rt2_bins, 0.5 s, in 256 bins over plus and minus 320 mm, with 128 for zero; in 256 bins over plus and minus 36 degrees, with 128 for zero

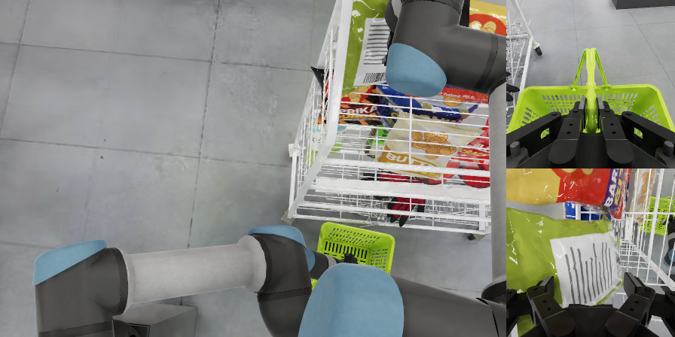R 618 -209 1073, 15 1 -99, -99 -3 -15, 78. L 217 -328 323, -10 -73 -68, -99 13 1, 12. Camera 164 -11 1911, 22 2 -97, 10 -99 0

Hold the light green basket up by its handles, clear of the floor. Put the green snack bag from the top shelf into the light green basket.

0 120 128 130 127 149 128 93 124 134 130 128 128 106 255
